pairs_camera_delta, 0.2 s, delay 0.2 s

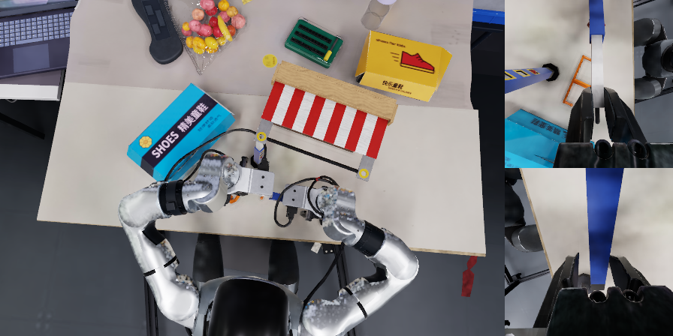R 133 95 853, -26 15 95, 20 -96 21, 35. L -15 48 785, 30 26 92, -20 96 -21, 12. Camera 919, 1 -19 -98

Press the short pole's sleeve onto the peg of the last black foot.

R: position x=+2 y=-3 z=+0 rotation rx=+0.3 ry=+0.7 rz=+0.8 grip=+1 | L: position x=+1 y=-2 z=-1 rotation rx=+0.4 ry=-0.2 rz=+0.0 grip=-12
